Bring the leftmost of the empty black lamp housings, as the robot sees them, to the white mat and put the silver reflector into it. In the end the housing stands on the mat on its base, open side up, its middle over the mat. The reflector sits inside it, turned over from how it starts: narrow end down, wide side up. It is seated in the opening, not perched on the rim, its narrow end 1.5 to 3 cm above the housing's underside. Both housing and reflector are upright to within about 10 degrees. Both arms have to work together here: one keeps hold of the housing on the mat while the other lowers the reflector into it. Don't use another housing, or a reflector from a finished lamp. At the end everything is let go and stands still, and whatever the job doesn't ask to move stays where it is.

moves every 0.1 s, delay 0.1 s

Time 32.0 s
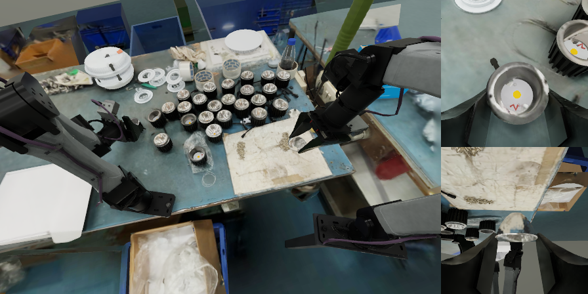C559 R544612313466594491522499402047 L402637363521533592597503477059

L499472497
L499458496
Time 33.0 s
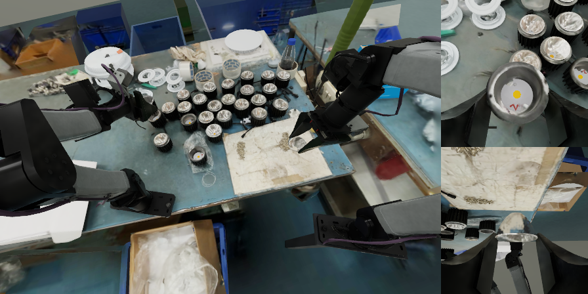C559 R544612313466594491522499402047 L429614368543534583588504453059

L576483504502513500490
L575481502505512500490
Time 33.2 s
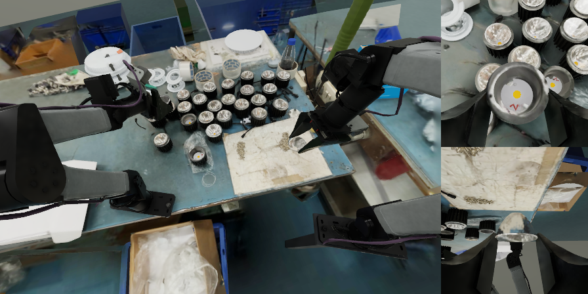C559 R544612313466594491522499402047 L444615368552537577582501443059

L575482496506511499490
L575481493507511498490
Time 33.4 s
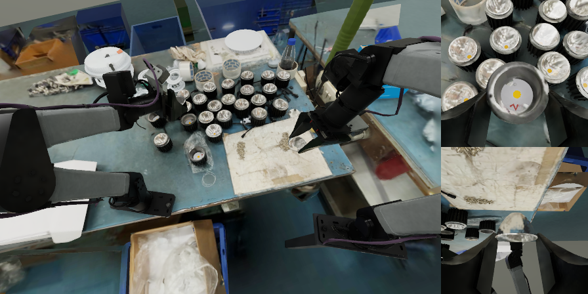C559 R544612313466594491522499402047 L457615366560539570576501435059

L574483487507511498490
L573486483507511497490
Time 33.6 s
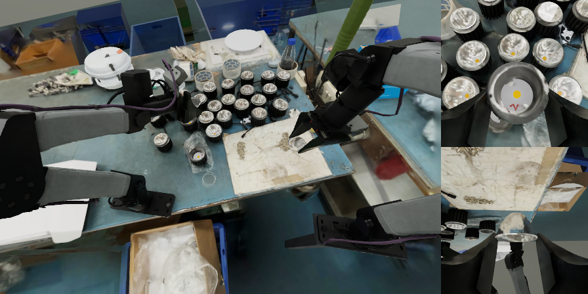C559 R544612313466594491522499402047 L471615361567539563569501427059

L571487477507511496490
L570486473508510496490
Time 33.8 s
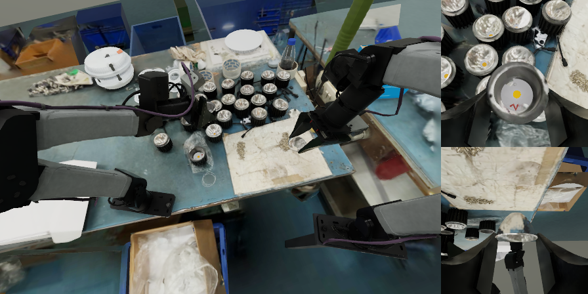C559 R544612313466594491522499402047 L483616355572541556561501421059

L567485467508510495490
L566485463508510494490
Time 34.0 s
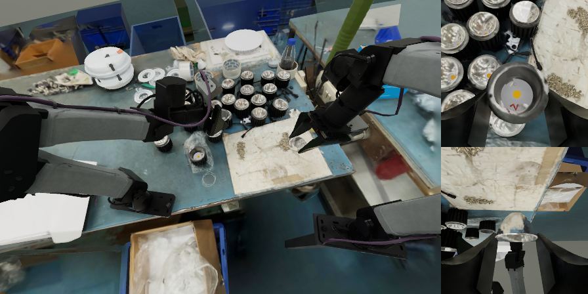C559 R544612313466594491522499402047 L495618347577542549553502415059

L562487458507510492490
L559489454506509492490
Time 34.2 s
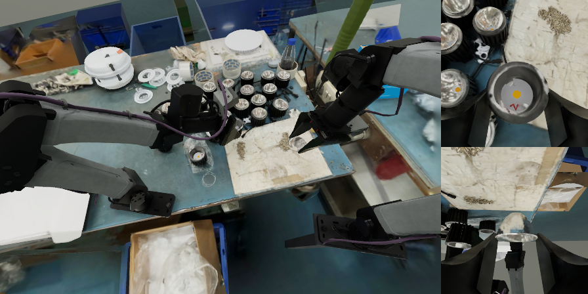C559 R544612313466594491522499402047 L505619338581542541544503410059

R497501499 L554493452506509491490
R495503498 L551495452505508491490
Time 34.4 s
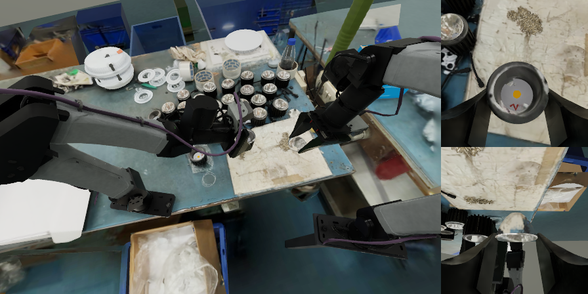C559 R544612313466594491522499402047 L513622327584543533535503407059

R488507497 L542502464505505490490
R483509496499501501500 L536507474505503489490
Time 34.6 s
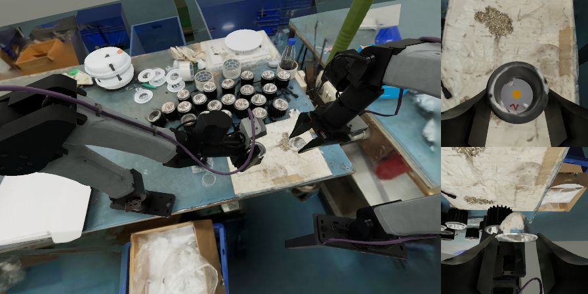C559 R544612313467594491522499403047 L519626316586544527528504404059

R474512495 L528509491504499488490
R470513495499502502500 L522510500504498488490
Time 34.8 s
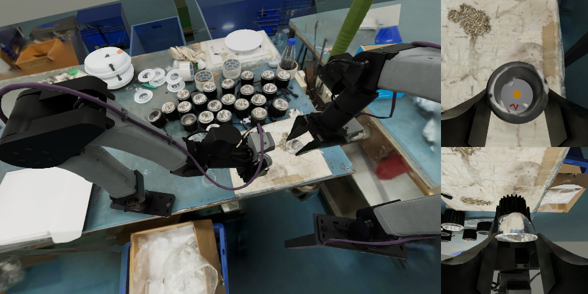C559 R542614311467594491524499403047 L523631311587544523524504403059

R470513496499503503500 L516504506504497488490
R472512498499504503500 L512500507504497488490
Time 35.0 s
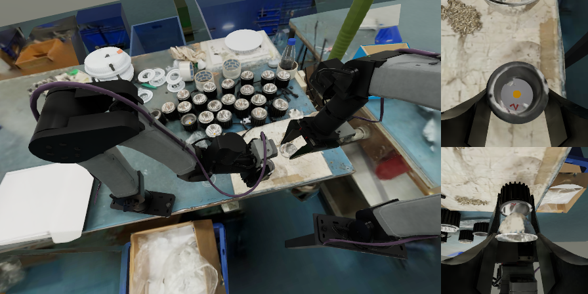C559 R538616310467594490525498403047 L526635310588542524524505403059

R477509500499504503500 L506500505502498492490
R480506501499504503500 L501501504501498495490
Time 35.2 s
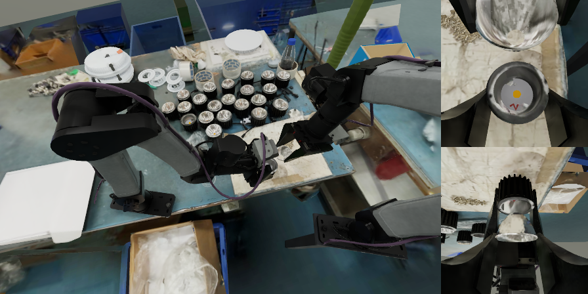C559 R534618309467594491525499403047 L528636311590537525525505403059

R486504501498504503500 L498501503501498497490
R490503500498503503500 L497501503
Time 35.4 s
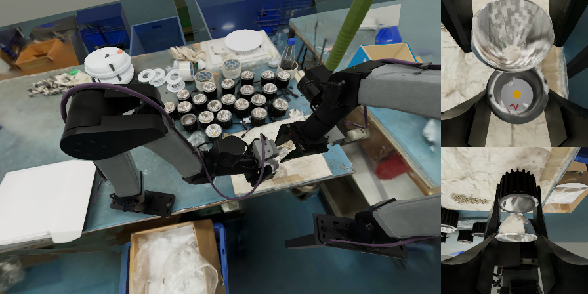C559 R532619310466594492524500403047 L529636311590535525526504403059

R493503499497502502500 L496501502
R493502498497502502500 L496501502
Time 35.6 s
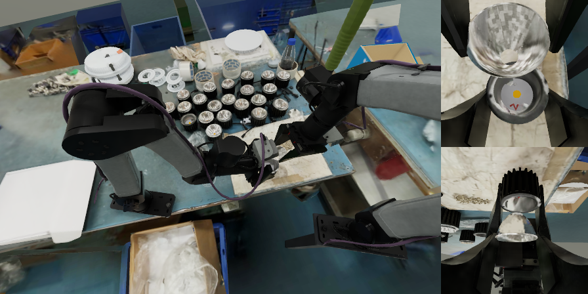C559 R532619310466594493523501403047 L529636311590535526526504403059

R493501498497501502500 L496501502
R493502498497501502500 L497501502
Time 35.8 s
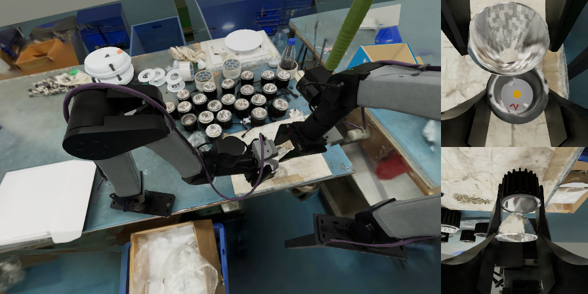C559 R532619310466594493522501402047 L529636311590534526526504404059

R494502497497501502500 L498501502
R495502498497501502500 L499501501
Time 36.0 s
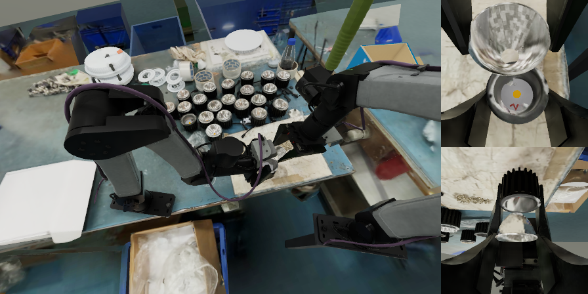C559 R531619310465594493522501402047 L529636311590533527527504404059

R497502498497500501500
R498501499
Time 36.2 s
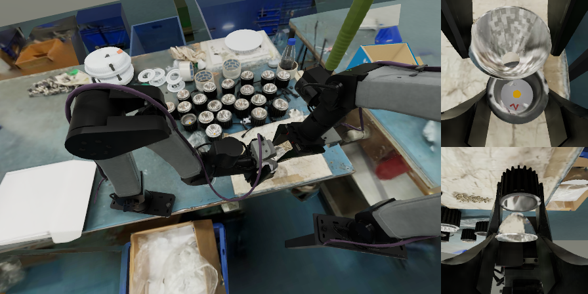C559 R530619310464593492521500402047 L529636311591533527527504404059

hold
hold
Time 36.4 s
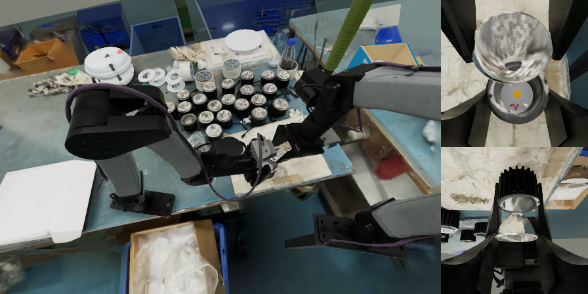C559 R530620310464593491521498402047 L529636311590533527527504404059

hold
hold
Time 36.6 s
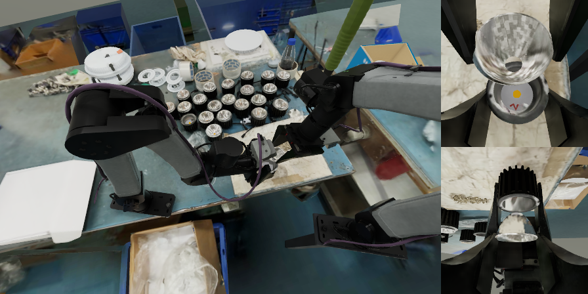C559 R530619309464593491521498402047 L529636312590533527527505404059

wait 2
R499501500 L499502500
R498503499 L499502500
R495509498 L499503500
R493515498 L499503500
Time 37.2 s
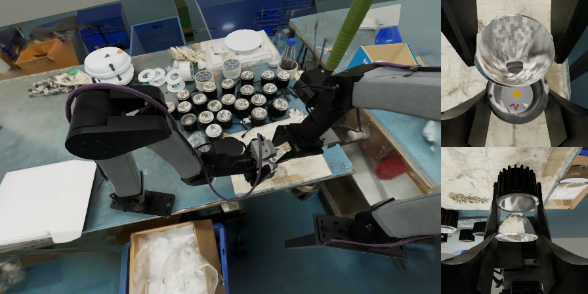C559 R530620309464593490522498402047 L529636312590533527527505404059

R492521497 L499503500
R493524497 L499503500
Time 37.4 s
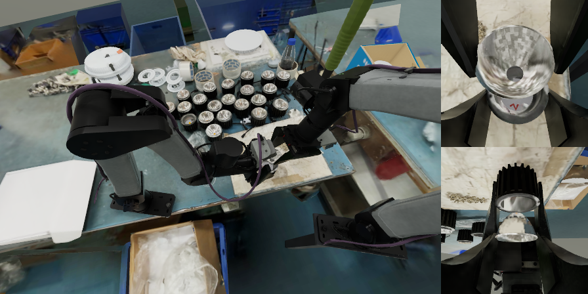C559 R528621308464593490523498403047 L529636312591532527527505404059

R495523500 L499503500
R496521502 L498503500
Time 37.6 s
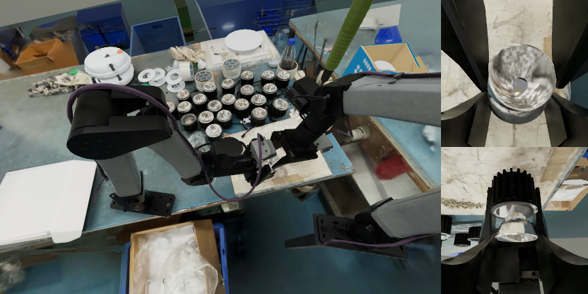C559 R527625307465593489523497403047 L529636312591532527527505404059

R498518503502502501500 L498503500
R499515503 L498503500
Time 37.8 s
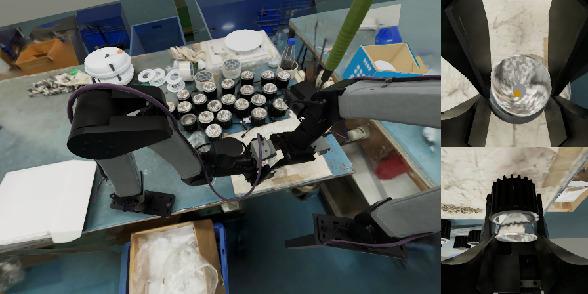C559 R526627307464593489523497403047 L529636312591532527527505404059

R500512503 L498503500
R500509502 L499503500
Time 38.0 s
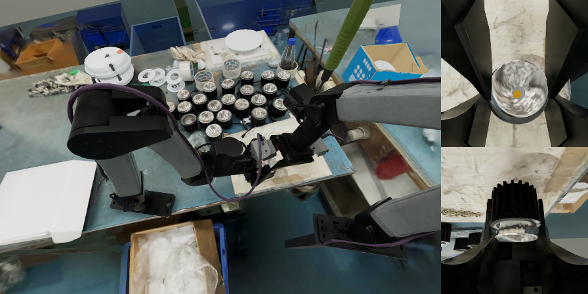C559 R526629308464593490522498403047 L529636312591532527527505404059

R501507501 L498503500
R501506500 L499503500
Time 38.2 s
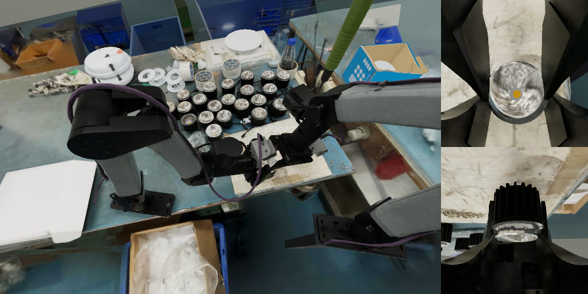C559 R526630308464593490522499403047 L529636312591532527527505404059

R502506499 L499503499
R501506499 L499503499
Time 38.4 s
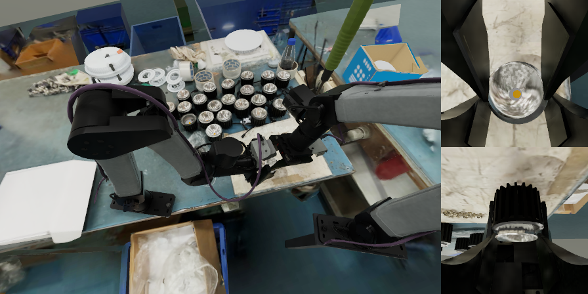C559 R526630308464593490522499403047 L529636312591532527527505404059

R502505499 L499503499
R501504500 L499503499
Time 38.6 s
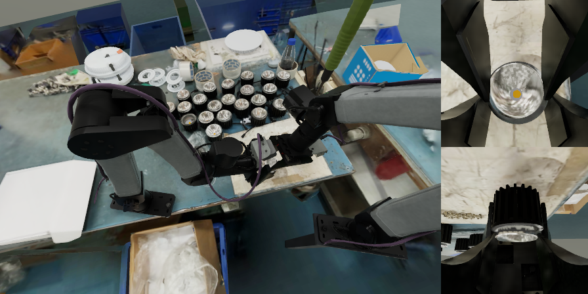C559 R526630308464593491522499402047 L529636312591532527527505404059

R501502501 L499503500
L499503500
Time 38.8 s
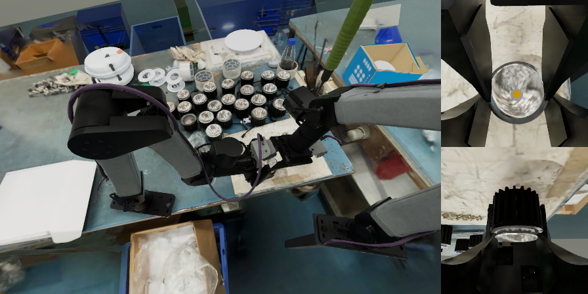C559 R526631308463593491522499402047 L529636312591532527527505404059

L499503499
L499503499
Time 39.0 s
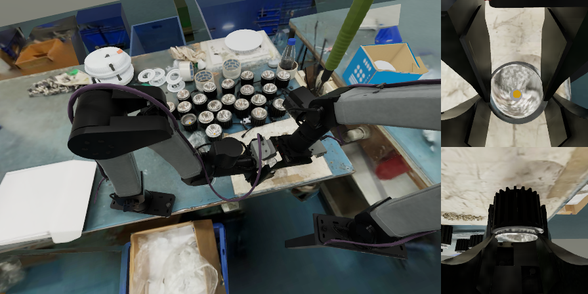C559 R526631308463593491522499402047 L529636312591532527527505404059

R501501500500500499514 L499503500
R501500500500500499508 L498503500
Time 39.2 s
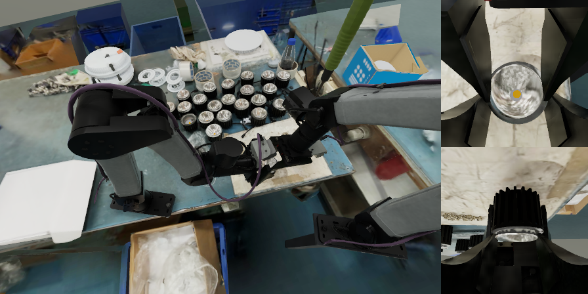C559 R526631308463593491522499402048 L529636312591532528528504404059

R501500500500500499505 L499503499
R501500501500500499505 L499502499
